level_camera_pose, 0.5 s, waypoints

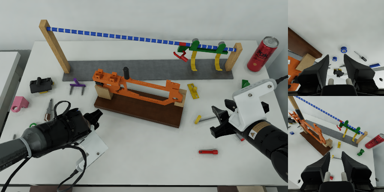R 197 501 251, -25 60 76, 91 -12 40, 31. L -197 634 246, -17 93 34, -73 11 -67, 41. Camera 705, -1 87 50, 100 1 0
R549625313475560576591488540031 L451658312483593534427511433041

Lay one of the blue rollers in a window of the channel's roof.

R549625313475560576591488540030 L445661308474592528429501430041
